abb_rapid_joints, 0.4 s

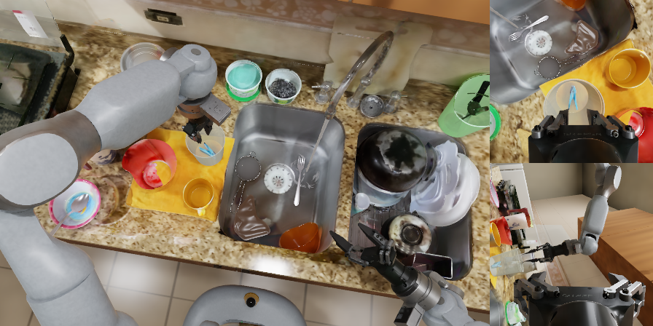R joints -40 -6 -45 123 -37 28 58, 319 -156 493, 45 85 28, 6 -34 94, 101. L joints 116 67 -57 -83 -48 -2 64, 525 204 383, -1 1 -100, -87 49 1, 31. Camera 162 33 1265, 33 5 -94, 16 -99 0
T_ROB_R: MoveAbsJ [-40.1,-5.9,-44.5,123.1,-37.2,27.9,57.9], vmax, fine, tool0;
T_ROB_R: g_MoveTo 101.4;
T_ROB_L: MoveAbsJ [115.8,67.4,-57.0,-82.9,-48.2,-1.5,63.9], vmax, fine, tool0;
T_ROB_L: g_MoveTo 30.6;

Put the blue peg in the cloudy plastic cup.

T_ROB_R: g_MoveTo 101.8;
T_ROB_L: MoveAbsJ [111.6,67.0,-57.7,-83.1,-49.5,-2.1,67.4], vmax, fine, tool0;
T_ROB_L: g_MoveTo 32.4;
